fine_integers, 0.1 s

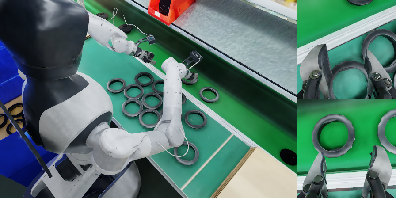R 659 -106 114, 77 -1 -64, -14 -98 -15, 45. L 558 107 140, 63 -45 -63, -46 -87 16, 46. Camera -98 -505 938, 43 43 -80, 71 -71 0
65910,-10574,11364,-27552,2913,-12981,4543,55825,10737,13997,25081,-5212,11115,4628

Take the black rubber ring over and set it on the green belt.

done
